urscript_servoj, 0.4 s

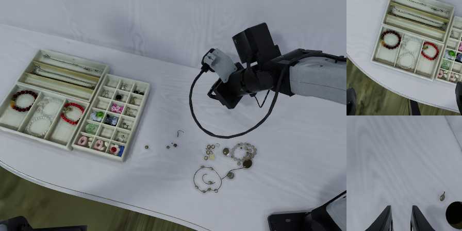R joints 23 97 56 -21 -13 -22, 344 -119 60, 34 40 -85, 76 -65 -1, 20. L joints 13 77 97 -84 5 12, 273 360 300, 44 1 -90, 1 -100 0, 98. Camera 8 27 608, 44 -5 -90, -6 -100 3
servoj([0.4058, 1.6848, 0.9817, -0.3610, -0.2356, -0.3888]) # right
rq_move(204) # right
servoj([0.2342, 1.3486, 1.6938, -1.4649, 0.0902, 0.2036]) # left
rq_move(0) # left

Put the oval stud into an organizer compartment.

servoj([0.2747, 1.6687, 0.8755, -0.1618, -0.3458, -0.4444]) # right
rq_move(202) # right
